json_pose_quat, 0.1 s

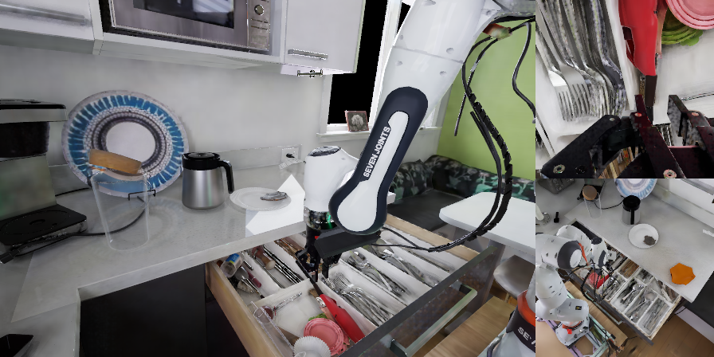R 393 130 -67, 3 -13 -99, 16 98 -12, 28. Camera -33 553 378, 82 -48 -30, -49 -87 4
{"arm": {"position": [0.393, 0.130, -0.067], "rotation": [0.022, 0.080, 0.995, -0.063], "gripper": 0.028}}

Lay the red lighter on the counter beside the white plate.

{"arm": {"position": [0.391, 0.125, -0.080], "rotation": [0.023, 0.085, 0.995, -0.045]}}
